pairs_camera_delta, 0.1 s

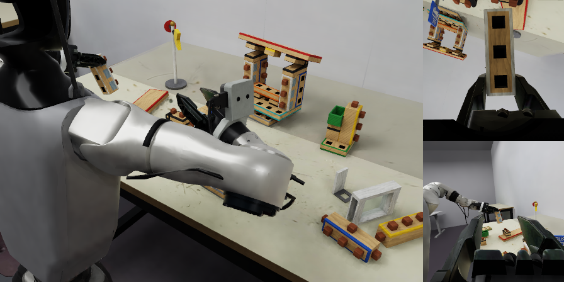R -31 -80 670, -61 -65 45, 75 -27 61, 49. L -276 -191 943, 71 -4 71, -71 -9 70, 32. Camera 541, 0 -83 -55

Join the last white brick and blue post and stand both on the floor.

R: position x=-23 y=+1 z=-4 rotation rx=+2.5 ry=-5.6 rz=+5.1 grip=+1 | L: position x=+43 y=+13 z=-61 rotation rx=+1.5 ry=+19.9 rz=+6.1 grip=-32
